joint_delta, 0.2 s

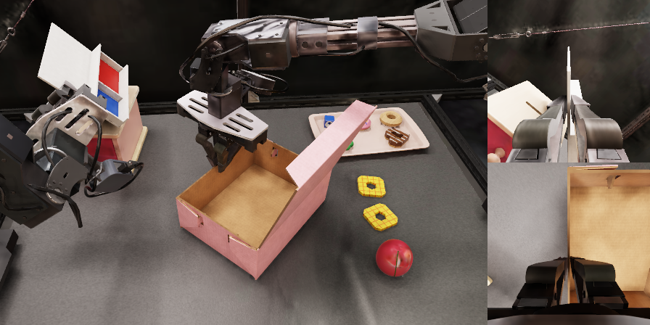R joints -18 43 -33 0 78 115, 166 57 72, 0 2 -100, -68 -73 -1, 3. L joints -4 -1 59 85 96 -8, 203 275 206, 100 8 -1, 6 -78 63, 3. Camera -314 55 530, 73 -6 -69, -8 -100 0

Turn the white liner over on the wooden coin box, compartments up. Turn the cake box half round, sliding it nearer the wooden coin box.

R479488524496493584497 L489535510493502349497
